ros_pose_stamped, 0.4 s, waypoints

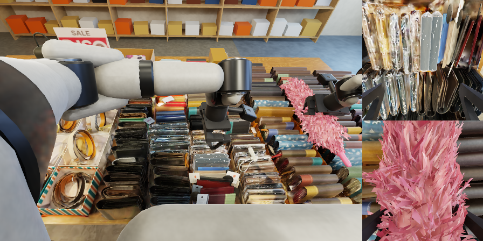R 548 -443 160, 44 -1 -90, -3 -100 -1, 69. L 409 -37 193, 0 0 -100, -100 -6 0, 89. Base. Camera 64 62 625, 68 -1 -73, 0 -100 1
right_pose: {position: {x: 0.5476, y: -0.4434, z: 0.1599}, orientation: {x: 0.973, y: -0.017, z: 0.228, w: 0.000}}
right_gripper: {position: 0.0693}
left_pose: {position: {x: 0.4086, y: -0.0370, z: 0.1933}, orientation: {x: -0.729, y: 0.685, z: -0.001, w: 0.002}}
left_gripper: {position: 0.0890}
base: {forward: 0.0000, left: 0.0000, turn_left: 0.000}

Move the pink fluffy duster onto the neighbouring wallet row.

right_pose: {position: {x: 0.5509, y: -0.3743, z: 0.1632}, orientation: {x: 0.972, y: 0.026, z: 0.234, w: -0.004}}
right_gripper: {position: 0.0637}
left_pose: {position: {x: 0.4085, y: -0.0371, z: 0.1934}, orientation: {x: -0.729, y: 0.684, z: -0.002, w: 0.002}}
left_gripper: {position: 0.0889}
base: {forward: 0.0000, left: 0.0000, turn_left: 0.001}
